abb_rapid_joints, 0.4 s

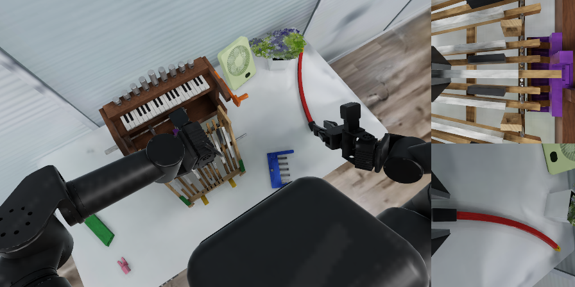R joints -70 -101 144 -122 -78 -27 -34, 235 -461 65, 66 -18 -72, -24 -97 2, 36. L joints -78 19 -108 -102 162 3 72, 337 -24 104, -1 1 -100, 0 -100 -1, 9. Camera 163 28 848, 26 -16 -95, -52 -85 0
T_ROB_R: MoveAbsJ [-70.1,-101.1,144.1,-122.3,-78.2,-26.8,-33.8], vmax, fine, tool0;
T_ROB_R: g_MoveTo 36.0;
T_ROB_L: MoveAbsJ [-78.5,19.2,-108.2,-102.0,161.6,2.7,72.3], vmax, fine, tool0;
T_ROB_L: g_MoveTo 9.1;

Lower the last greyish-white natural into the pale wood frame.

T_ROB_R: g_MoveTo 37.4;
T_ROB_L: MoveAbsJ [-78.1,19.0,-108.6,-101.8,161.2,2.6,71.8], vmax, fine, tool0;
T_ROB_L: g_MoveTo 0.0;
